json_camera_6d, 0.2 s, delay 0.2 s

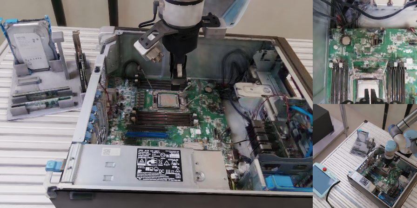R 46 -47 591, -2 70 72, 0 72 -70, 6. Camera 472, 7 -69 -72
{"arm": {"position": [0.046, -0.047, 0.591], "rotation": [1.000, 0.014, 0.012, -0.002, 0.717, -0.697], "gripper": 0.006}}

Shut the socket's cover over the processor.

{"arm": {"position": [0.068, -0.055, 0.582], "rotation": [0.999, 0.029, 0.026, -0.003, 0.723, -0.691], "gripper": 0.000}}
